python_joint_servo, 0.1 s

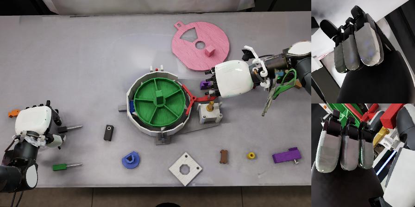R joints -32 -82 124 -89 91 -25, 470 -174 63, -18 12 -98, 7 -99 -14, 17, tips 33 90 71, 37 50 76, 25 72 2, 41 69 -11, 56 66 -23. L joints 82 -53 51 126 65 -118, 359 325 13, 23 -59 -77, 96 29 7, 28, tips 29 -100 73, 32 -51 80, 11 -76 7, 25 -76 -5, 41 -76 -18. Camera 149 -4 856, 33 4 -94, 1 -100 -3
right.servo_j([-0.551, -1.424, 2.163, -1.555, 1.586, -0.439])
right.gripper.move(0.017)
right.move_thumb(0.033, 0.090, 0.071)
right.move_index(0.037, 0.050, 0.076)
right.move_middle(0.025, 0.072, 0.002)
right.move_ring(0.041, 0.069, -0.011)
right.move_little(0.056, 0.066, -0.023)
left.servo_j([1.439, -0.920, 0.890, 2.206, 1.134, -2.062])
left.gripper.move(0.028)
left.move_thumb(0.029, -0.100, 0.073)
left.move_index(0.032, -0.051, 0.080)
left.move_middle(0.011, -0.076, 0.007)
left.move_ring(0.025, -0.076, -0.005)
left.move_little(0.041, -0.076, -0.018)

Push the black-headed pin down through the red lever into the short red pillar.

right.servo_j([-0.553, -1.426, 2.164, -1.554, 1.584, -0.440])
right.gripper.move(0.000)
left.servo_j([1.432, -0.930, 0.893, 2.195, 1.130, -2.056])
left.gripper.move(0.030)
left.move_thumb(0.029, -0.101, 0.073)
left.move_index(0.031, -0.051, 0.079)
